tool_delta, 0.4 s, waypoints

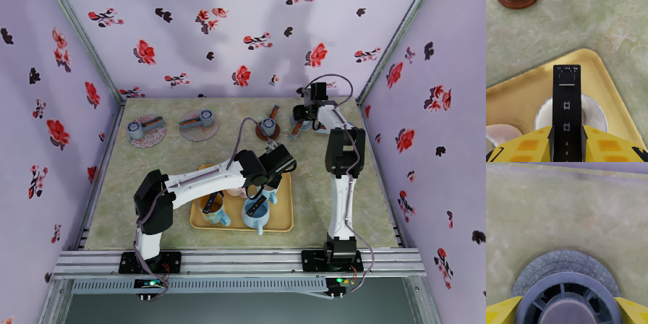R 277 911 786, -8 80 59, 99 1 12, 59. L 93 788 429, 24 83 51, 90 1 -44, 19. Camera 960, 1 86 51, 100 -1 0

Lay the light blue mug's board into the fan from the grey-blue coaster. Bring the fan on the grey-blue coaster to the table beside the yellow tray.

R531499459499502501459 L524446451487502516481
